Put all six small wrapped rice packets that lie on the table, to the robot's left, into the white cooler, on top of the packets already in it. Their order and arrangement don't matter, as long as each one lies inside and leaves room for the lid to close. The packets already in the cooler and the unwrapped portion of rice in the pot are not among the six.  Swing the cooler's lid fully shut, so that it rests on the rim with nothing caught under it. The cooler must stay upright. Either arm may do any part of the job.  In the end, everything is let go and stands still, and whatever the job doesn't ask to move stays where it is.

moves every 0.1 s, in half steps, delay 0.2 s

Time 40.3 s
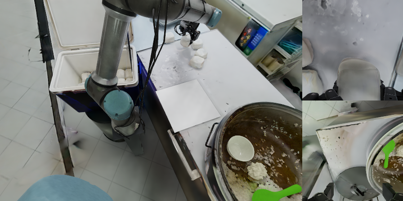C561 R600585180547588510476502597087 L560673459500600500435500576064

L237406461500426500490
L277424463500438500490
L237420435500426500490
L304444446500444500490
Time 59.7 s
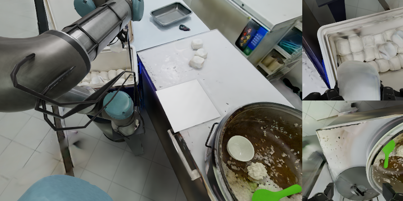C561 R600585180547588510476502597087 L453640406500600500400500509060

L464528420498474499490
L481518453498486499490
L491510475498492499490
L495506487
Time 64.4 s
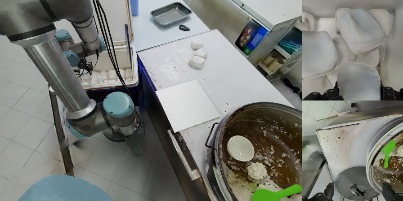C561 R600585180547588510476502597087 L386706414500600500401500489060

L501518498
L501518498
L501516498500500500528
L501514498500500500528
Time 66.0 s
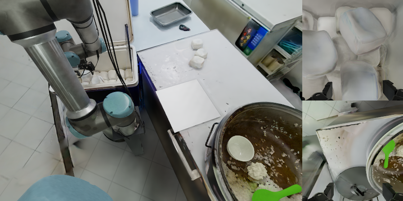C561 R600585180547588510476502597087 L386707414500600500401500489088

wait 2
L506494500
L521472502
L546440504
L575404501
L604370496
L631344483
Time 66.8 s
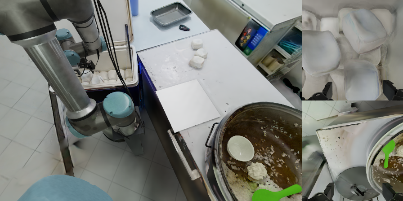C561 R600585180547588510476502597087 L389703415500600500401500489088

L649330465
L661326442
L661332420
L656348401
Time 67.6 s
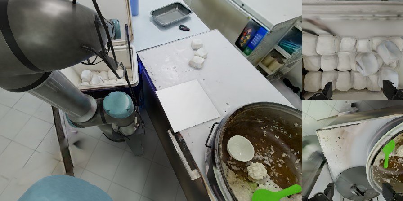C561 R600585180547588510476502597087 L422665404500600500401500489088

L555462425
L534478449
L519490469
L509496484
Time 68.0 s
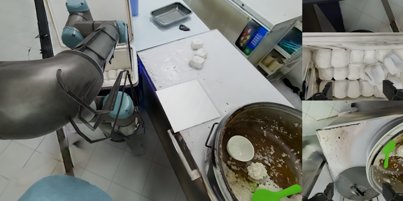C561 R600585180547588510476502597087 L433657392500600500401500489088

L504500491
L502502496
hold
hold
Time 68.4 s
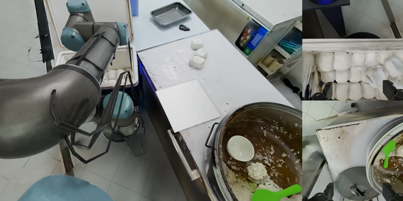C561 R600585180547588510476502597087 L434656389500600500401500489088

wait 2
L502496510500504500500
L516484539500512500500
L538468581500526500500
L569450635500544500500
L610440687500562500500
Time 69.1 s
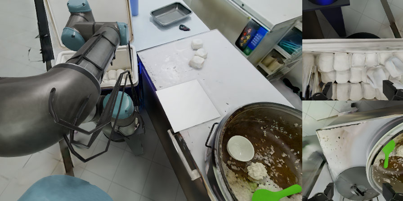C561 R600585180547588510476502597087 L435655390500600500400500490088

L656436732500578500500
L635450691500564500500
L678458711500574500500
L639472654500554500500
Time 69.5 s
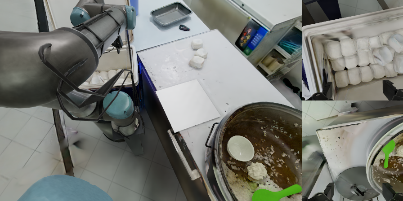C561 R600585180547588510476502597087 L446649410500600500401500513088

L692480682500568500500
L653488638500552500500
L718498667500568500500
L673502625500552500500
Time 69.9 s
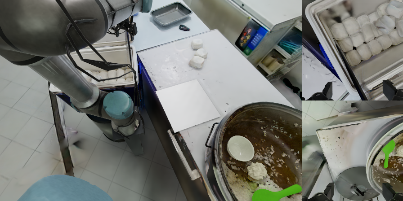C561 R600585180547588510476502597087 L465645432500600499408500539088

L742516647500570500500
L691516608500554500500
L759534622500570500500
L704530588500552500500
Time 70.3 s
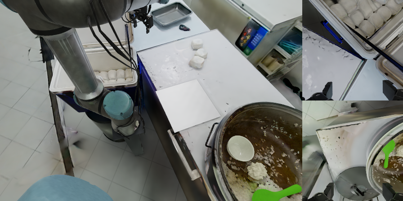C561 R600585180547588510476502597087 L489645450500600499421500561088

L768550590501566498500
L708542563501550498500
L763562560501562498500
L704550542501548498500
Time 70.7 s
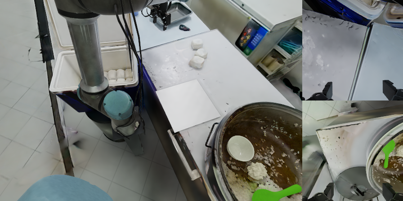C561 R600585180547588510476502597087 L517649462500600499439500579088

L749568533500558500500
L770582518500562500500
L719568509500550500500
L721574495500550500500
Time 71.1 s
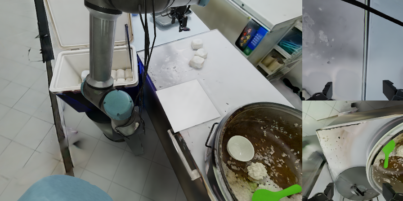C561 R600585180547588510476502597087 L545656469500600500458500591088

L694568488500544500500
L658558486500536500500
L609542487500526500500
L567526491500516500500
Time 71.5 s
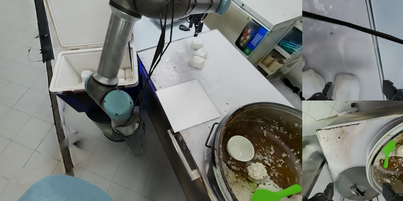C561 R600585180547588510476502597087 L572665469500600500479500598088

L535512495500508500500
L518504499
L509502499
hold
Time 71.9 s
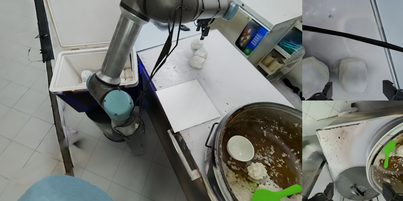C561 R600585180547588510476502597087 L582669467500600500487500599088

hold
hold
hold
hold
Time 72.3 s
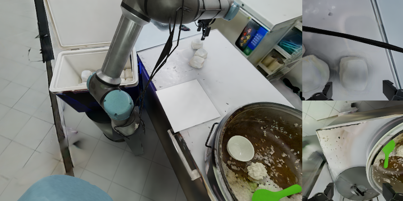C561 R600585180547588510476502597087 L583670467500600500487500599088

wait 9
L500518500
L496552500500502500500
L494570500
L492566499
L494550498
L496532498
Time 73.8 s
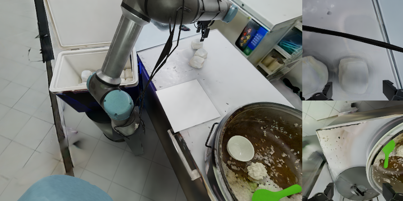C561 R600585180547588510476502597087 L582673467500600500487500599088

L498518499
L498512499
L498508499
hold
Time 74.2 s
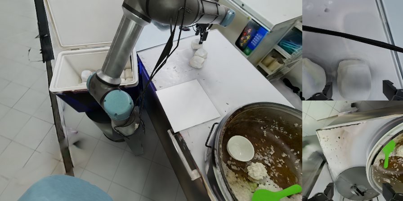C561 R600585180547588510476502597087 L582678467500600500488500599088

hold
hold
hold
hold
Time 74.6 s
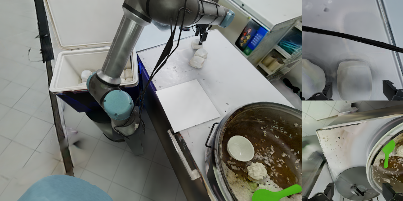C561 R600585180547588510476502597087 L582679467500600500488500599088

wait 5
L502508501
L502522501
L502534501
L500546500
L498552499
L498546499
L498538499
L498530499
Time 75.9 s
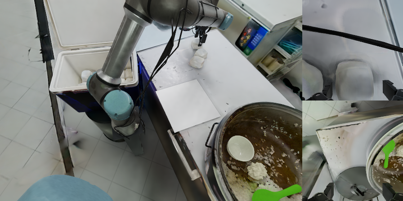C561 R600585180547588510476502597087 L582683467500600500488500599088

L499518497500500500460
L499510497500502500460
L499502497500502500460
L499498497
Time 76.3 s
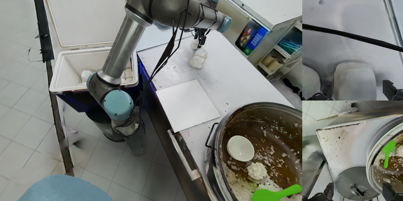C561 R600585180547588510476502597087 L582686467500600500488500599088

L500496500500500500460
L500492500500500500460
L501482498500500500460
L500470500500500500460
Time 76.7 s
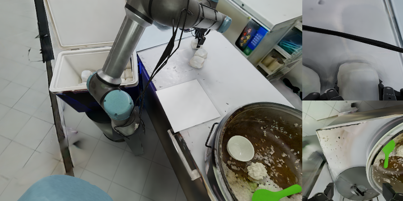C561 R600585180547588510476502597087 L582686467500600500489500599061

L500460500500500500460
L500454500
L500452500
L500450500
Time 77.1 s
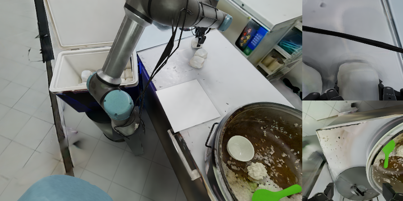C561 R600585180547588510476502597087 L581683467500600500489500599061

L502450501
L502448501
L502458501
L500470500
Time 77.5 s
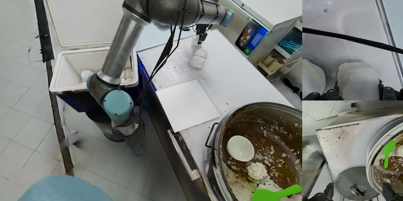C561 R600585180547588510476502597087 L581677467500600500489500599061

L500480500
L500490500
L500494500
hold
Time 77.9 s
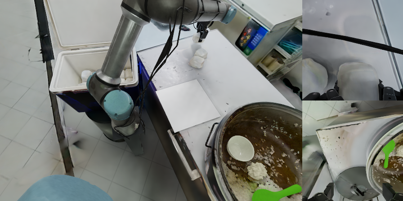C561 R600585180547588510476502597087 L581674467500600500489500599061

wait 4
L489494500500496500490
L455480503500486500490
L403458505500472500490
L339434502500454500490
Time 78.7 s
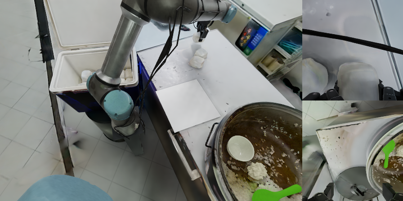C561 R600585180547588510476502597087 L581672467500600500488500599061

L274412492500436500490
L307426491500446500490
L265418471500432500490
L224416445500420500490
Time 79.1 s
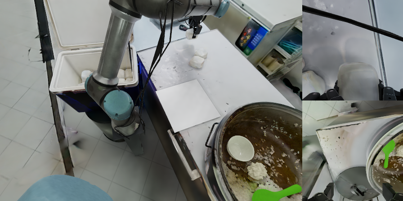C561 R600585180547588510476502597087 L565665468500600500472500596061

L272434450500434500490
L232432420500420500490
L302454434500440500490
L259454401500426500490
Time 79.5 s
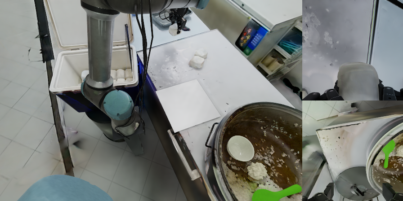C561 R600585180547588510476502597087 L535655464500600500445500584061

L319470420500442500490
L274472382500426500490
L247482342500412500490
L292490365500428500490
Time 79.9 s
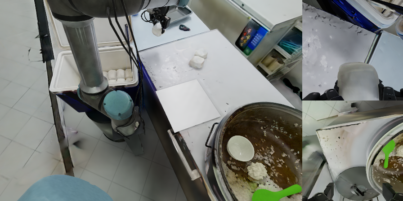C561 R600585180547588510476502597087 L509649454500600500424500565061

L278502331500418500490
L343508373500440500490
L331520345500430500490
L330532325498424499490
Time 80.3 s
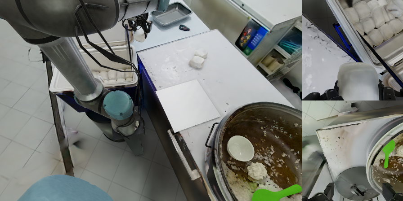C561 R600585180547588510476502597087 L481647437500600500407500537061

L329544307498418499490
L369540346498436499490
L390544354498440499490
L415542376498450499490
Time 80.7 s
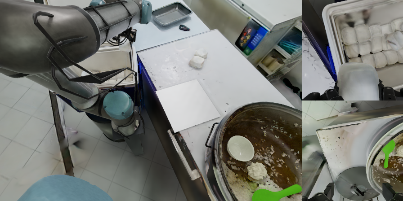C561 R600585180547588510476502597087 L461649417500600501400500508061

L436536399500460500490
L458528430500472500490
L475518457499484502490
L486512477499492502490
